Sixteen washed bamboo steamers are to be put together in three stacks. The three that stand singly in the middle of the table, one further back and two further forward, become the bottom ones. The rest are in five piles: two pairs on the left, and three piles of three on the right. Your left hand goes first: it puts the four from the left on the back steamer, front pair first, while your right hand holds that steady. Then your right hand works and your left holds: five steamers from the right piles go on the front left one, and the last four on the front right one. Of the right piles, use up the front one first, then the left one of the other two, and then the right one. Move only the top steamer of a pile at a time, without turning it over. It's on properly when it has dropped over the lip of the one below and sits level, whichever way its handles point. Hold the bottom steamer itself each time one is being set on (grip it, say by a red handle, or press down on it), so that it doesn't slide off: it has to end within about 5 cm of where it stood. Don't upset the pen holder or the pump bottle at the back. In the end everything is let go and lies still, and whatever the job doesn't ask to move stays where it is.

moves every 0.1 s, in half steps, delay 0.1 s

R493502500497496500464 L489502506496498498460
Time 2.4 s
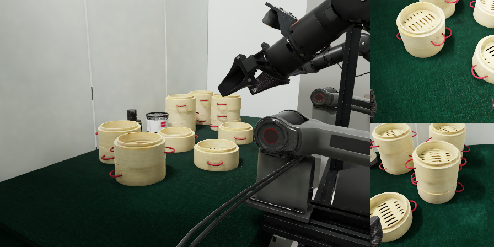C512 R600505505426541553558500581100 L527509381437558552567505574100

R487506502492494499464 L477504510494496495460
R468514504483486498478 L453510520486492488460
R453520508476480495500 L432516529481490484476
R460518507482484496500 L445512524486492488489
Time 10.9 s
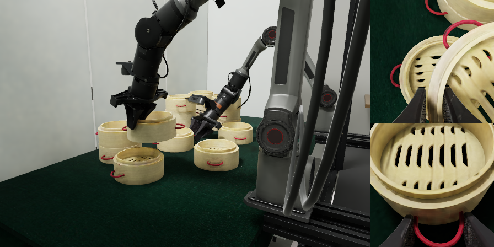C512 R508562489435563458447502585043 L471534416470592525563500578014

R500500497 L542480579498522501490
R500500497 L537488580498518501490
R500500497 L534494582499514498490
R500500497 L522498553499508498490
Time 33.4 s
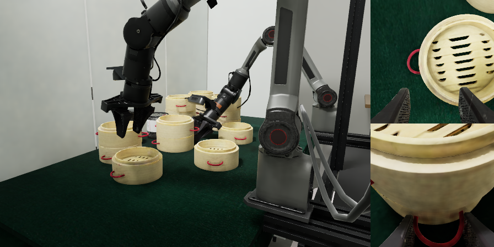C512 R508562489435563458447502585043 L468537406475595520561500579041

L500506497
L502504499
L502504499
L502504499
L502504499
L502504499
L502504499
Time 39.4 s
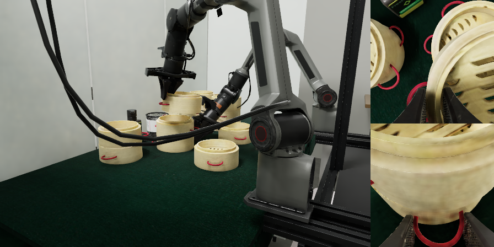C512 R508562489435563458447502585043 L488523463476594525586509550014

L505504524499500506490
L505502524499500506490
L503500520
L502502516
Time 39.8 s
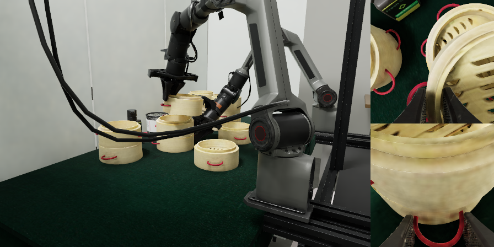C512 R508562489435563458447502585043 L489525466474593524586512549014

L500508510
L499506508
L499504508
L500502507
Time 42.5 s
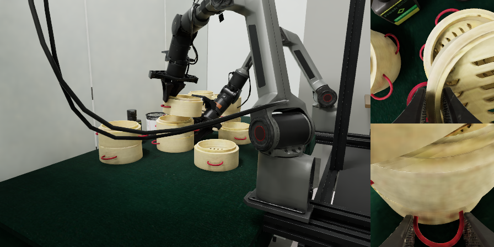C512 R508562489435563458447502585043 L488525467472593525586513550014

L474516509508500504490
L472520509508500504490
L473524508505500504490
L479522506
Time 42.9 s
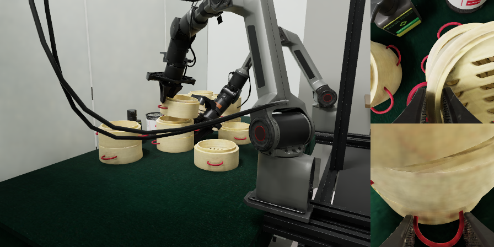C512 R508562489435563458447502585043 L485527470470591529585512550014

L485522506
L486516505
L486510508
L482504506497502500490
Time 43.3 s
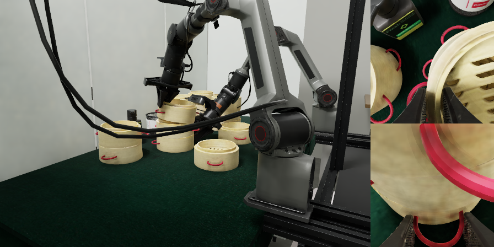C512 R508562489435563458447502585043 L483530471470591529585512551014

L480504503
L482508496494500495490
L480512493494500492490
L478514491494500489490
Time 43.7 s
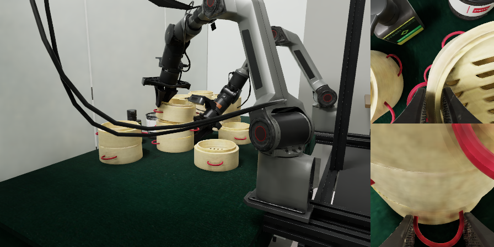C512 R508562489435563458447502585043 L482531473471591528586512550014

L478516491496500488490
L480518490496500488490
L481518492496500488490
L487518492496500488490
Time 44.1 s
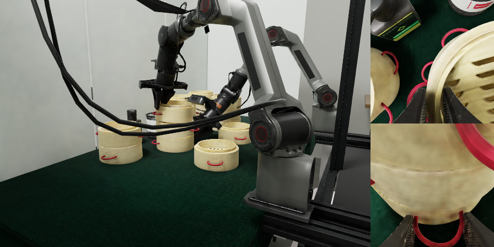C512 R508562489435563458447502585043 L481533473478594526586506550014

L491520492496500488490
L497518492497500490490
L502518493497502492490
L505516494497502492490
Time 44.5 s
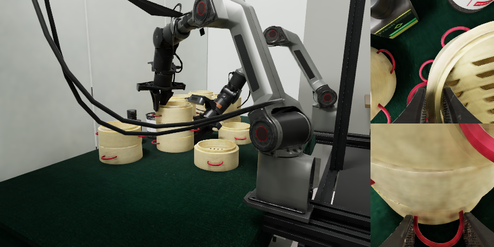C512 R508562489435563458447502585043 L480534473482595526586502550014

L506516495495502494490
L505516494496502495490
L504516492496502495490
L504516492496502495490
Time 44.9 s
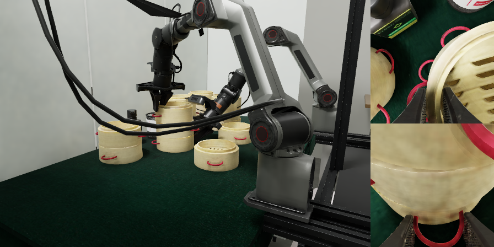C512 R508562489435563458447502585043 L480534473483595526586501550014

L504516492496500495490
L504516492
L504516492
L504516492496502495490
L504516492496502495490
L502514493
L502514493
L504514492
L504514492
L502514493
L502514493
L504514492
L504514492
L502514493
L505514494
L504514492
L504514492
L502514493
L502514493
L504514492
L505514494
L504514492
L502508496496500498529
L502504499496500498529
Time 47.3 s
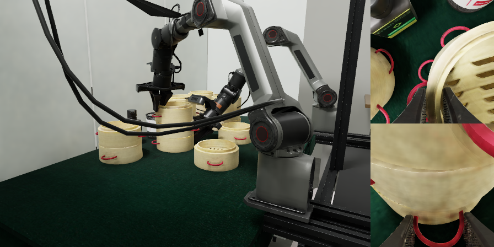C512 R508562489435563458447502585043 L480534472484595527586501550019

L502502499496502498523
L502498499496502498505
L503486498499502498500
L502476496
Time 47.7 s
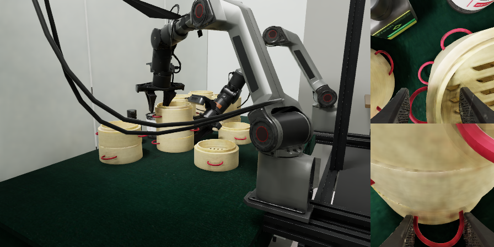C512 R508562489435563458447502585043 L480534473484595526587501550042

L504452495504502502500
L504426495508502504500
L494416485509498506500
L485414476509494506500
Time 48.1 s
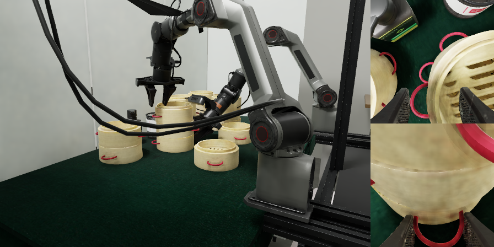C512 R508562489435563458447502585043 L480526473482594529587501550042

L468446454507488502500
L452474436503482500500
L456494438499482498500
L454506439499482498500
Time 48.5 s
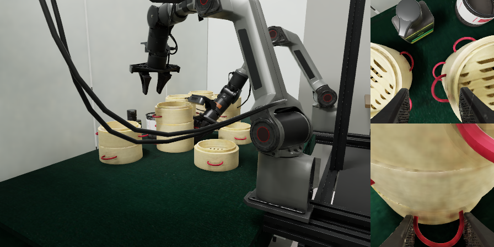C512 R508562489435563458447502585043 L473519466478593530582501557042

L453512438499480498500
L451512434500480500500
L448512431503478500500
L444512429503476500500
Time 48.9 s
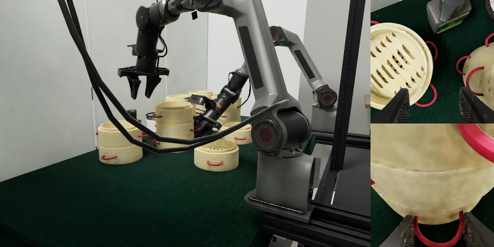C512 R508562489435563458447502585043 L467522458476593528577501564042

L447512432501478502500
L465506454501484502500
L472504459501486502500
L476504461501488502500
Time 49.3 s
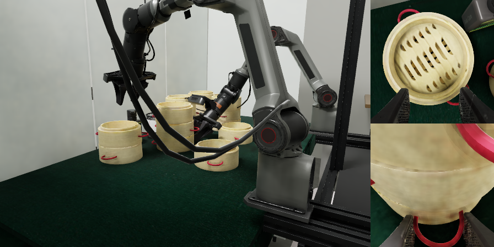C512 R508562489435563458447502585043 L459525448473593525569501572042

L474504462501488502500
L474504462501488502500
L479502468501490502500
L485500474501492502500
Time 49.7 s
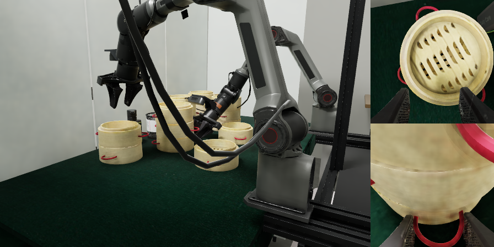C512 R508562489435563458447502585043 L455526443471593524565500576042

L489498478501494502500
L490498480
L490500480501494502500
L490500480
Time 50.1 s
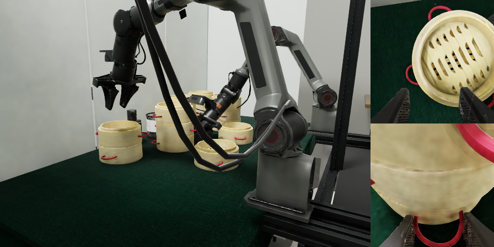C512 R508562489435563458447502585043 L453527440470592524562500578042

L490498480
L494496485
L497496490
L502496493
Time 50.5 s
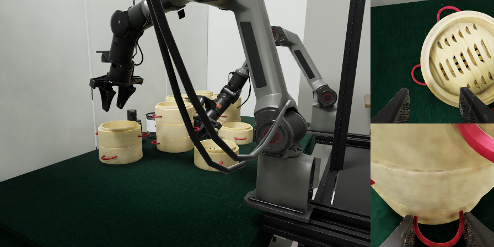C512 R508562489435563458447502585043 L451527438469592524561500579042

L504496495
L502496496
L502496499
hold
L502496499
L500498497
L500496497
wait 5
